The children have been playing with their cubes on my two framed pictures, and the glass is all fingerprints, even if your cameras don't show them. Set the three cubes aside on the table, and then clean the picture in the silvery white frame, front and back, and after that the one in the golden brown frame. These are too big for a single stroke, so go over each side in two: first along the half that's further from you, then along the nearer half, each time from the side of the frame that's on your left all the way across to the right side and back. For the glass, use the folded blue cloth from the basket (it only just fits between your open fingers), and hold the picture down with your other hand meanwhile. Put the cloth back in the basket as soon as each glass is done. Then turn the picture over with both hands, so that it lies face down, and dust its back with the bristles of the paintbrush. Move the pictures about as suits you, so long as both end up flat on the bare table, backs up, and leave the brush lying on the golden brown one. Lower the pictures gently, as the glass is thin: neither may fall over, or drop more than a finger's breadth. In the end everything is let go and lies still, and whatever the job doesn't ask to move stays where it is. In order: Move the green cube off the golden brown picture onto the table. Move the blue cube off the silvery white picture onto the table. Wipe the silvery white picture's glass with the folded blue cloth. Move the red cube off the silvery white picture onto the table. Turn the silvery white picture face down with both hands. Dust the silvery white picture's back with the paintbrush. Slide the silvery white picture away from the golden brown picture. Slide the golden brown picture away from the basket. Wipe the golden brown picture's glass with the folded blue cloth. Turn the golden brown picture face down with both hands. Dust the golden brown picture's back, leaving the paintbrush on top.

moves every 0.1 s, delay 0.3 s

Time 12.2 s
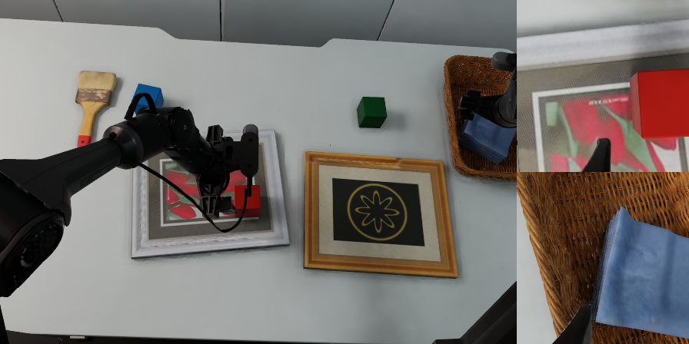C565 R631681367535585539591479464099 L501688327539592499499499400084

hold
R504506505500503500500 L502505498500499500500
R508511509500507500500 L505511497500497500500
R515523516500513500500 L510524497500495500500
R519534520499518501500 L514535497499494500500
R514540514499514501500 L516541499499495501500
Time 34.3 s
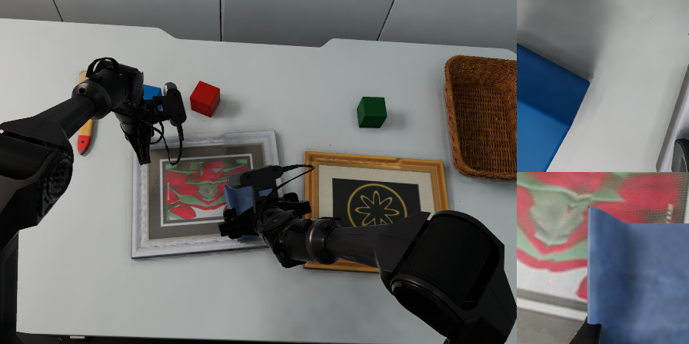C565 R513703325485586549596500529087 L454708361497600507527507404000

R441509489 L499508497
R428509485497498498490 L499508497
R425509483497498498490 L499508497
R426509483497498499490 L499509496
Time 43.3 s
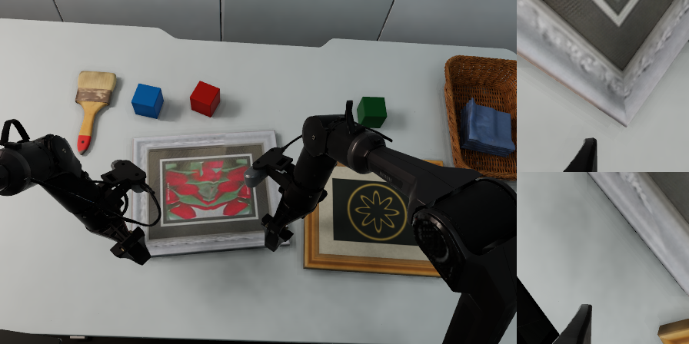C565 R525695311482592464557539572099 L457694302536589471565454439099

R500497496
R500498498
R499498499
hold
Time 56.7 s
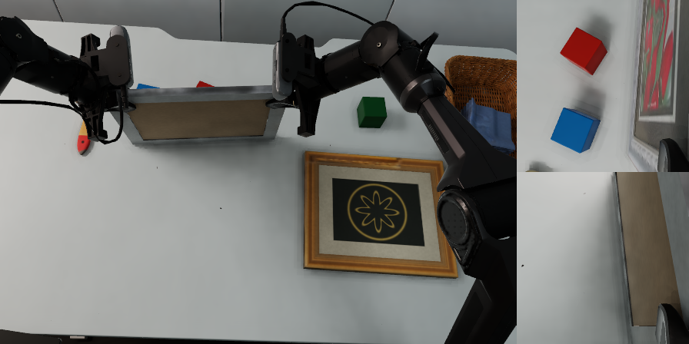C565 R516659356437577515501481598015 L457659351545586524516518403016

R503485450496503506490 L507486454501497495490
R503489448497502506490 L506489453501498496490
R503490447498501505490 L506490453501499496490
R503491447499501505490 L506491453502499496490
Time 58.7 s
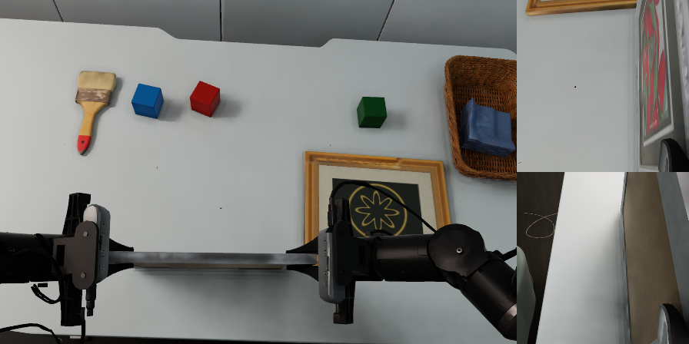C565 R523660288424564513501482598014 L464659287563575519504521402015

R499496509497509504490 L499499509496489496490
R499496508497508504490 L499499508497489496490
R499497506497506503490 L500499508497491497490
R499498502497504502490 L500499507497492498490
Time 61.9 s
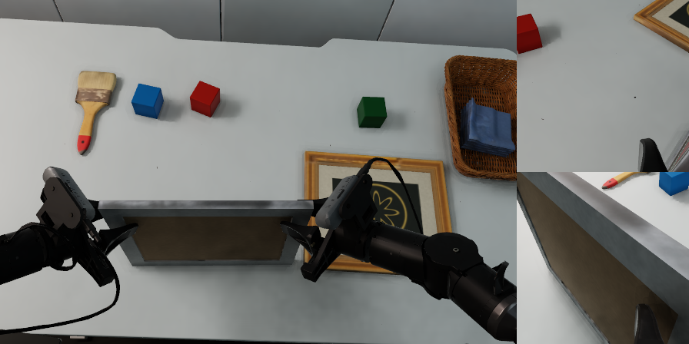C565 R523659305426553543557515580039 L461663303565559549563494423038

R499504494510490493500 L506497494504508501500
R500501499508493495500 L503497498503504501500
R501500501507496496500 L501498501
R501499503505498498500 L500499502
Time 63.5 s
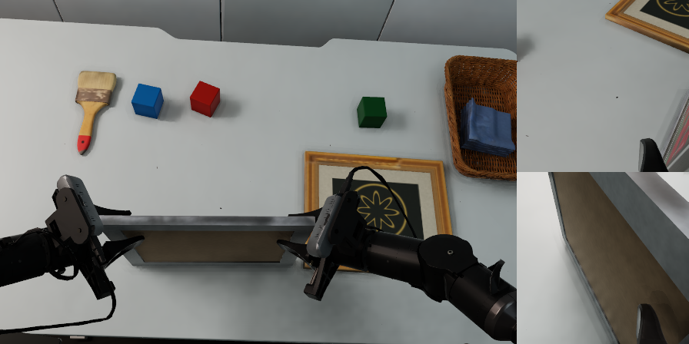C565 R522662300425555535543500590036 L464663300569559542551501414037

R495498532485508506500 L496501535486492492507
R493502535480507506500 L494504540482492492500
R492504537476506506500 L493507542479492492500
R491509535473504505500 L491513540476493494500
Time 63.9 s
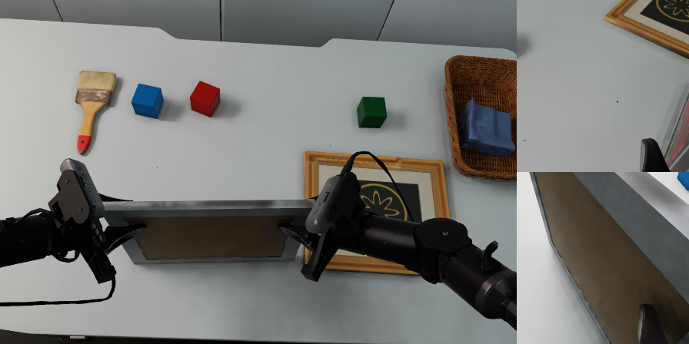C565 R522663308426557536548507587036 L465663305571559537551493414036

R490512532472503504507 L490516537474493496500
R489517529470503503500 L489521534473493497500
R488520526469503503500 L488525532473492499500
R488524522469503502500 L488529529473490499500
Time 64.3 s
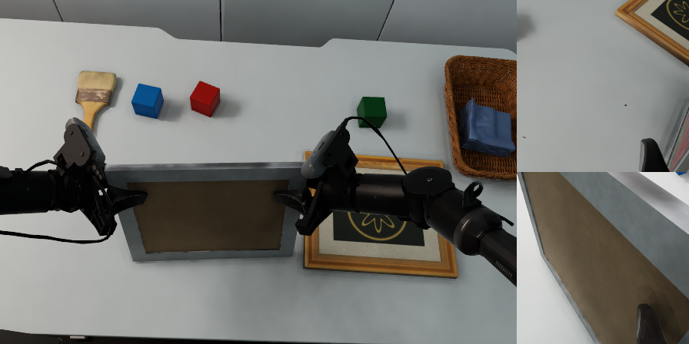C565 R521666321426562527551526582037 L463665318574562527552472419037

R487528519468503502500 L488532527473489500500
R487531515468504501500 L488536524475488500500
R487533512468504501500 L487538524477487501500
R488534508470505500500 L488539522481487501500
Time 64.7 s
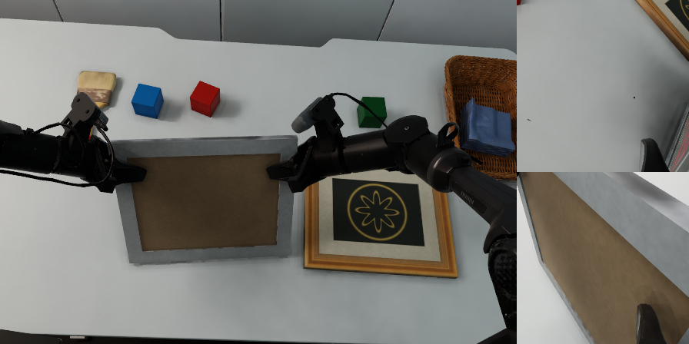C565 R518672333425565511551546573038 L461672329575565512554451432037

R488535506471506500500 L488539522483487501500
R488530502474507499500 L490534520487488501500
R488525500477507498500 L491528519490489502500
R489517497482506497500 L493520518495490503500
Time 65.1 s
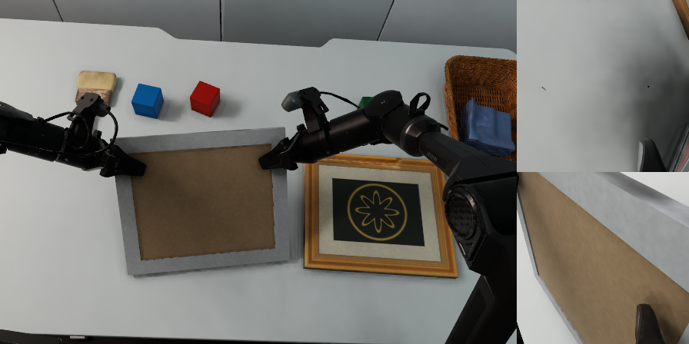C565 R516684341425566494553565555038 L458684334576565500558432455039

R489511495485505497500 L494514517498491504500
R490506494488505498500 L495509516500492505500
R490504493490505498500 L495506516502492505500
R490502493491505499500 L495504516503493505500
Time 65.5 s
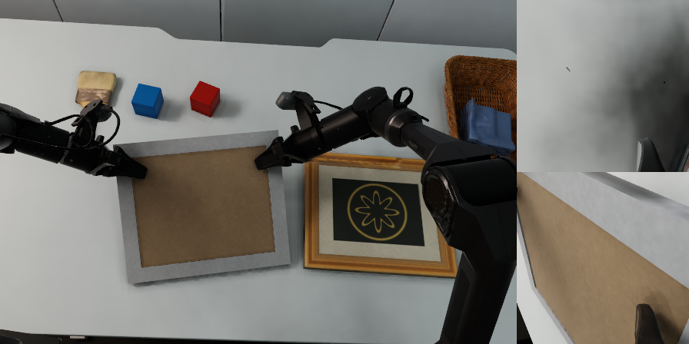C565 R515690343425565488555571545039 L457690335578563495558426465040

R490502493491505499500 L495504516503493505500
R490502493491505498500 L495504516503493505500
R490502493491505498500 L495504516503493505500
R491502494491505499500 L495504516503493505500
R491501494491505499500 L495503515503494504500
R491501493492504499500 L496503514503494504490
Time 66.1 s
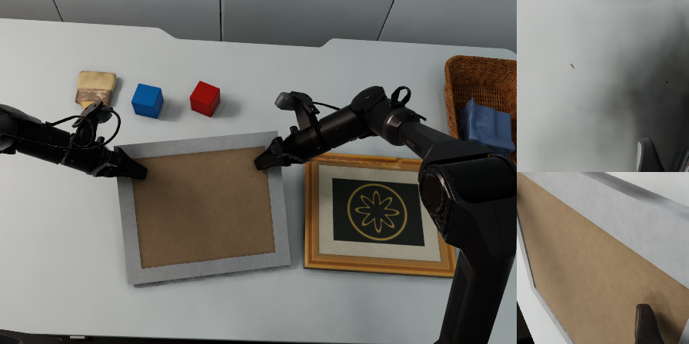C565 R515691343426566487555571543039 L457691335577563495558426467040

R491500493492504499500 L496502513503495504490
R490500493492504499500 L496502512503495503504
R491500493492504499500 L496502512503495503500
R491500493492504499500 L496502512503495503490
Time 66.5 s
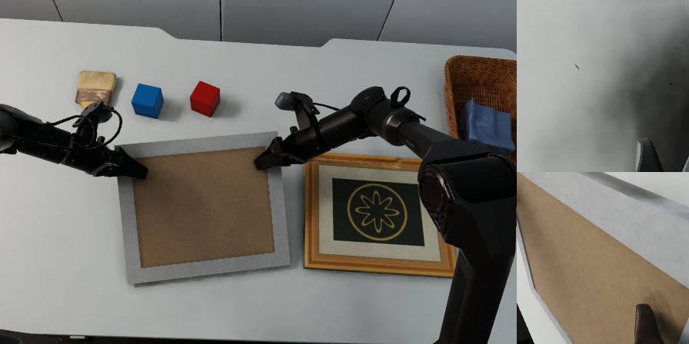C565 R515691343426566487556571542039 L457692335577564496559426468040

R490499493493503499500 L496501511503496503490
R490499493493503499500 L496501511502496503490
R490499493493503500500 L496501511502496503490
R490499492493503500500 L496501511502496502490
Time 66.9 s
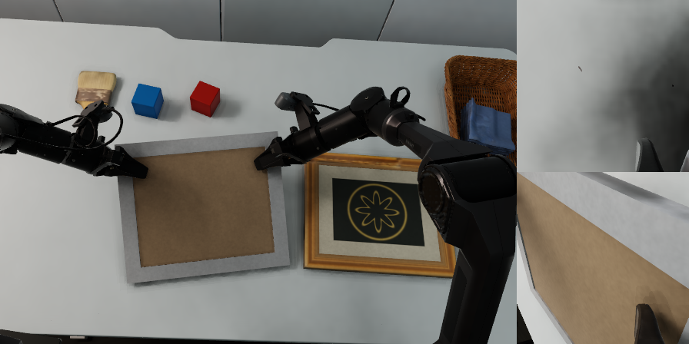C565 R515692343426566487556571542039 L457692336577564496560427468041

R491499492493503499500 L496501511502496502490
R491499493493503499500 L496501511502496503490
R490499493493503500500 L496501511502496503490
R490499492493503500500 L496501511502496502490
R490499492493503499500 L496501511502496502490
R490499492493503499500 L496501510502496503490
R490501493492503499525 L496502511502495502523
R489502493491504499525 L496504511501495502523
R489506495492502498514 L499505506498497500515
R492506501494501498500 L507506490492503495500
R492508506494502496500 L510511485489504494500
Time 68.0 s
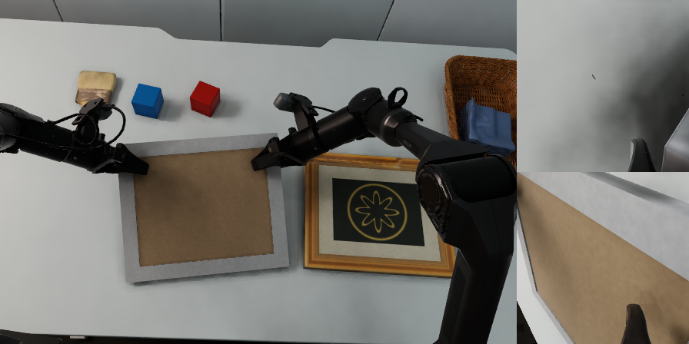C565 R514693342426566486559573535056 L455694340573568503566431470054

R492510507494502494500 L511515484487504495500
R493511506494502492500 L512516483487504495500
R493512506494503491500 L512516482487505495500
R494511506495503491500 L512515480488506495500
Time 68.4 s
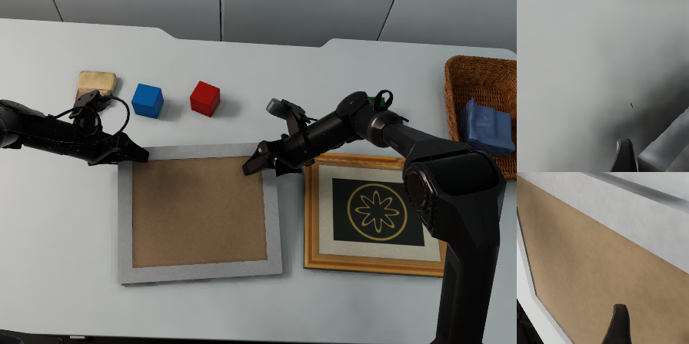C565 R512699342429568482564574523063 L454697346570571509571433479062

R496511506496503490500 L512514479488507495500
R497507505499501493500 L512509478490508495500
R497505504500500494500 L512505477492509495500
R498504503501499497500 L513501476494510495500
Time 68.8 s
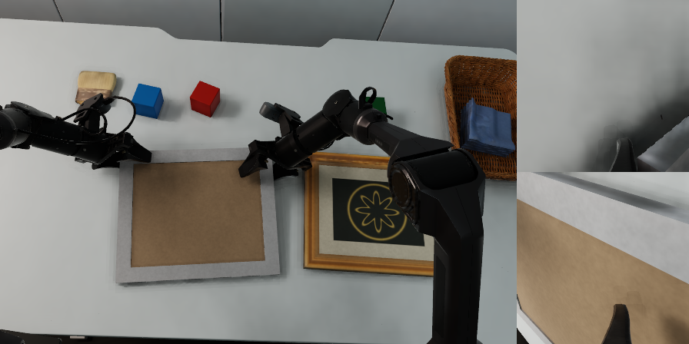C565 R511705343435573478573568512063 L453704348569572507573432490062

R499504503502499498500 L513499475494511494500
R500504503503499499500 L512499474495511494500
R501504503503498499500 L511499474495512494500
R504504503503498499500 L508499474495512494500
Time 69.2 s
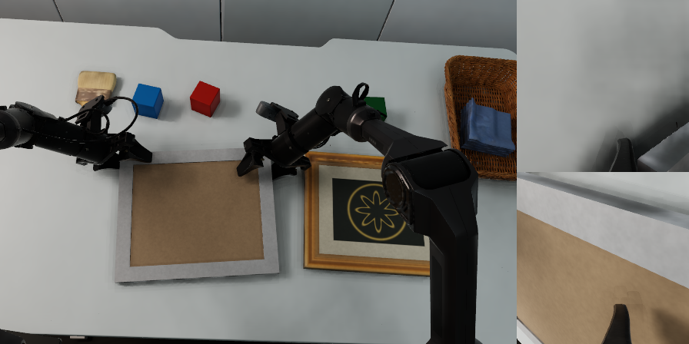C565 R510706343439576477576564509063 L453706348568573506573432494062

R507503502503498499500 L505499474495511494500
R510503503503498499500 L502499474495511494500
R513503503503498499500 L499498474495511494500
R516503503503499499500 L497498474495511494500
R518502502 L495497474495511494500
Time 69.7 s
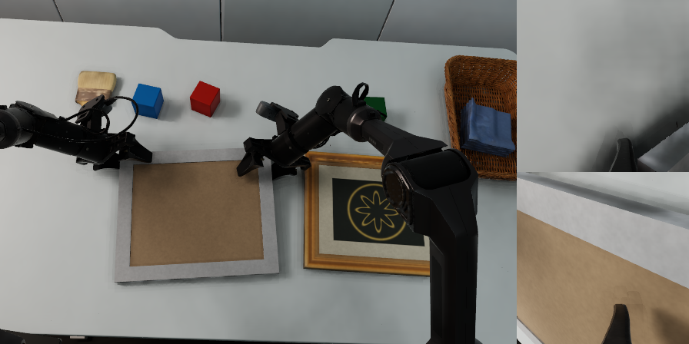C565 R510706343439576477576564509063 L453706348568573506573432494062

R521502503502499497500 L495497474495511495500
R522502504502499496500 L495497474495511496500
R523503503502499493500 L495498474494511499500
R525503503502499489500 L493498474494510503500
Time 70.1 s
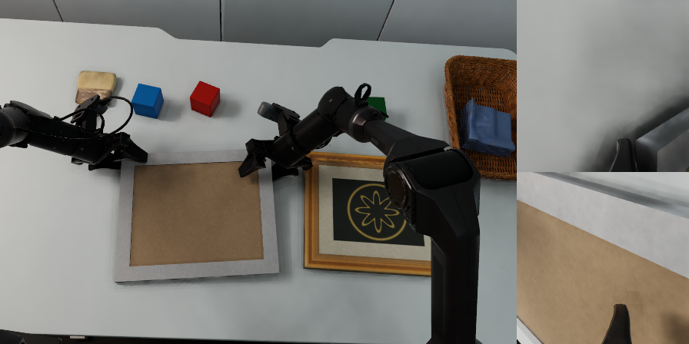C565 R511706343439576477576564510063 L450706348568573506574433494062

R526503502502499487500 L490499474494509506500
R527503502502499486500 L488499476494508508500
R525499503502499486500 L490496476494508507500
R523495504503499487500 L491492475494508506500
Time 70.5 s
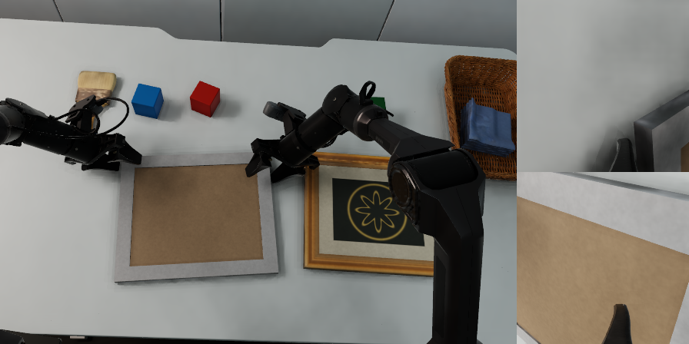C565 R516706343445580477581558509063 L446706347563578504578437493062

R518481504503498489500 L495479475494509505500
R513467503503498491500 L499469475493509504500
R515468505502501494500 L497474480494507506500
R520476507501504495500 L493482484495506507500
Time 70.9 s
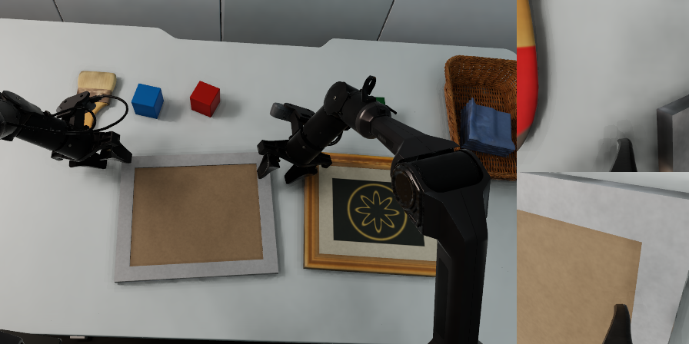C565 R522707343455586478587548508063 L442704348555583505584445494062

R541485511499514494500 L479489502502502516500
R560488514498522492500 L467493519509498525500
R584489514496533490500 L460493541518494530500
R597490511495538488500 L459494553523493531500
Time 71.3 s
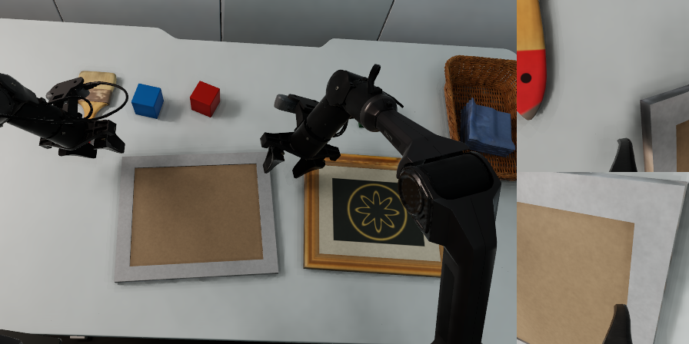C565 R526699344460589478591542504063 L439696350545589508589455495062

R602492503494542487500 L469498549523496525500
R603494497494543487500 L478503542520499520500
R601496488494544487500 L488512524512502514500
R599497481494545488500 L493517511505504510500
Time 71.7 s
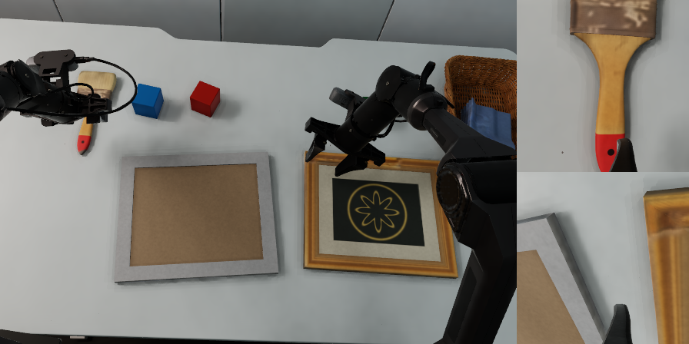C565 R549697346462591485589532469063 L428692368516592536599484499062

R596499471494546488500 L496518497498505507500
R594500464493546488500 L498519489494505505500
R586502458493544489500 L499518485491505504500
R579503454494542489500 L499519483490505504500
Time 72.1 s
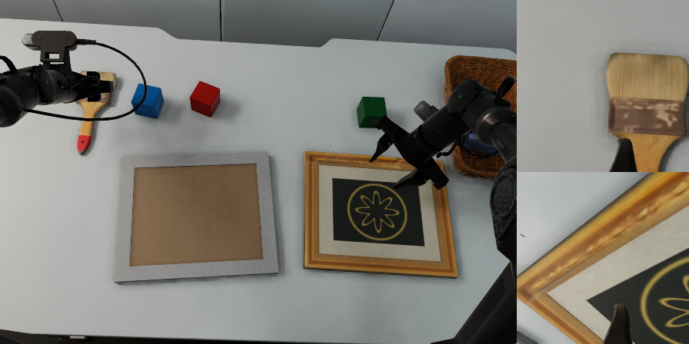C565 R584696340469595494560515421063 L424690382502581558600497501062

R564504457495535490500 L499520482490505504500
R552504462496530492500 L499519482490505504500
R537502473498520493500 L499517483490504503500
R526500480499513495500 L500515485492503501500
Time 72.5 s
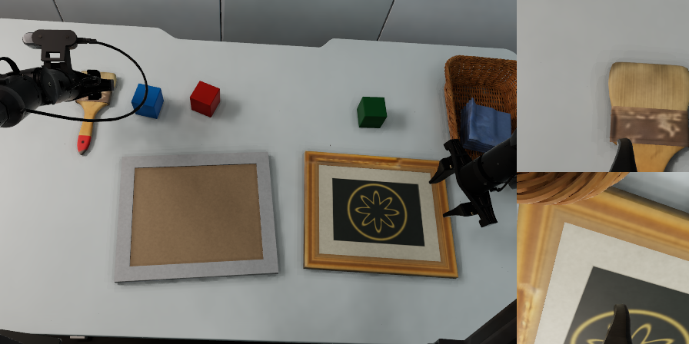C565 R605698327476597498521503402063 L424690383501581559600498501062

R517498489500506496500 L500511489494502500500
R512498494500502496500 L499506493497501500500
R509497496501500497500 L500502497
R508497497501499497500
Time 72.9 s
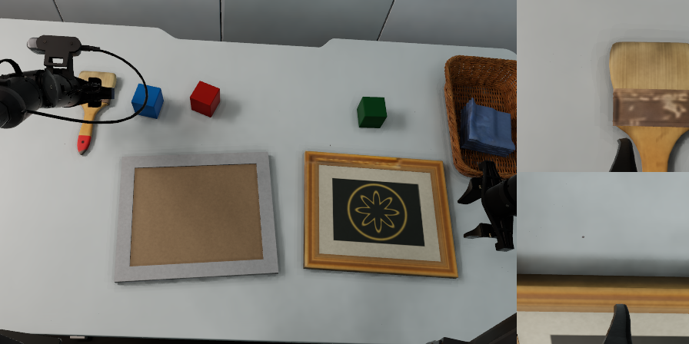C565 R615699319480598499495498400063 L424694379501585553600501497062

R508497497501499497500
R508497497501499497500 L500498501
R507498497 L499498501
R504499498
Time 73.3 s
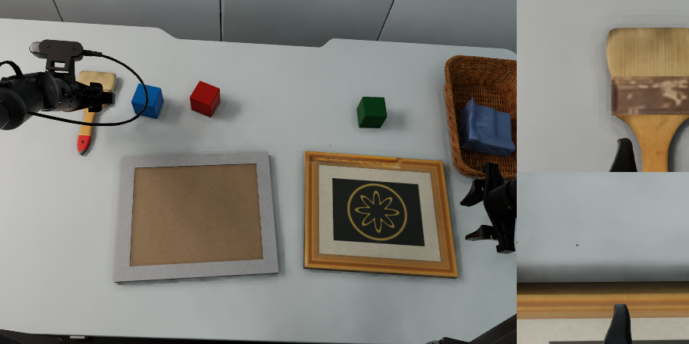C565 R616699318481598499494498400063 L424695378502586552600501496062

R502499499
hold
hold
hold
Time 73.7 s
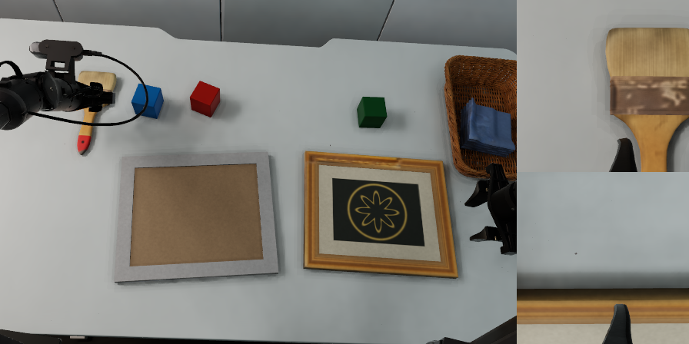C565 R618699318483599500494499400063 L424695378502586552600500496062

hold
hold
L499505505501501500537
L498510509502501500537
L496520516503501500523
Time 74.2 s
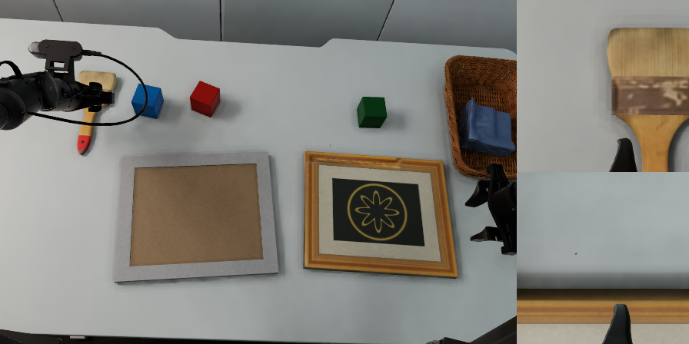C565 R618699318483599500495499400063 L424695378502586552600500497062

L496526522504500500505
L497526524504500501500
L498524523504500501500
L499518520503500501500
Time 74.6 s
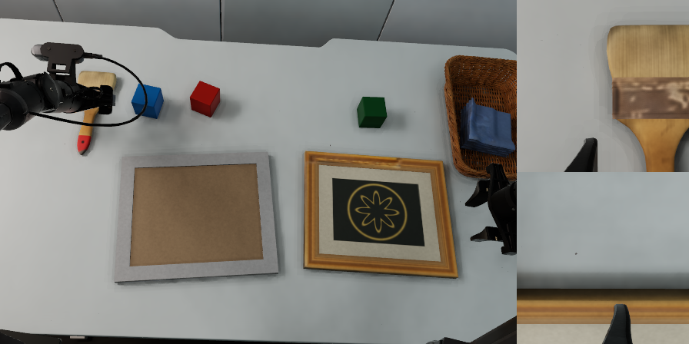C565 R618699318483599500495499400063 L423701381503585552600499495099

L500514518
L500510515
L500508513
L500505509
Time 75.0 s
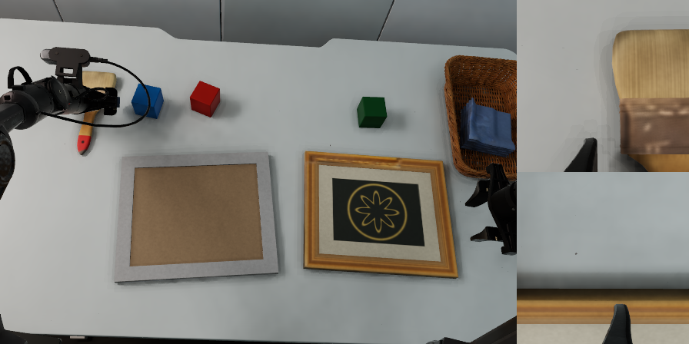C565 R618699318483599500495499400063 L423708386503585553600500495099

L500502507
L501500505
L501499505
L500499505
